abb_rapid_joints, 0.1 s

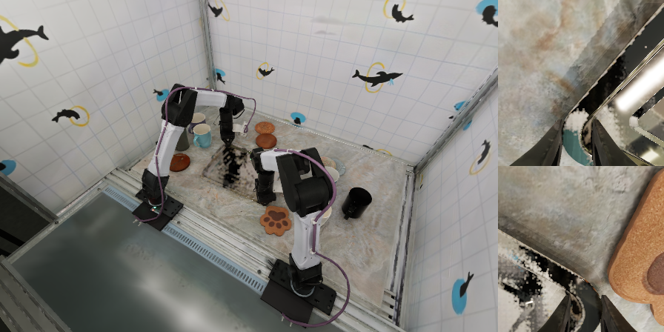R joints 49 107 66 -49 0 100, 211 -63 20, 0 -1 -100, -78 -62 1, 22. L joints -8 130 101 -63 1 47, 424 255 21, -3 -1 -100, -79 -61 3, 20. Camera -249 -264 783, 58 34 -74, 51 -86 0
T_ROB_R: MoveAbsJ [49.5,107.3,66.1,-49.4,-0.5,100.3], vmax, fine, tool0;
T_ROB_R: g_MoveTo 21.5;
T_ROB_L: MoveAbsJ [-7.8,130.5,101.4,-62.8,0.6,46.5], vmax, fine, tool0;
T_ROB_L: g_MoveTo 20.3;

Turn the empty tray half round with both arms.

T_ROB_R: MoveAbsJ [49.7,106.7,65.7,-49.6,-0.6,101.2], vmax, fine, tool0;
T_ROB_R: g_MoveTo 0.0;
T_ROB_L: MoveAbsJ [-8.4,130.5,100.7,-60.9,0.1,45.4], vmax, fine, tool0;
T_ROB_L: g_MoveTo 0.0;
